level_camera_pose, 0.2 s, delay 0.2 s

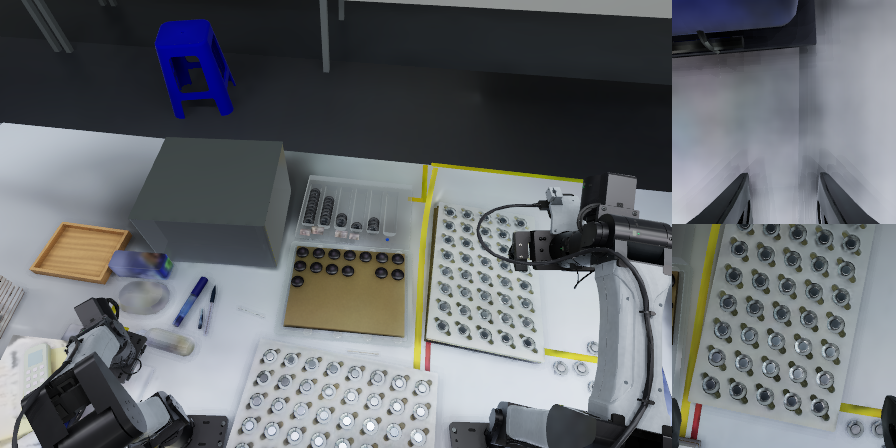R 364 638 372, -1 89 45, 100 1 -1, 98. L -508 929 257, -29 96 6, 24 1 97, 34. Camera 943, -2 82 57, 100 2 0
R591660343499589545600501499098 L373732314471596506524501597034

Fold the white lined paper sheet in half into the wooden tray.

L373732314471596506524501597000
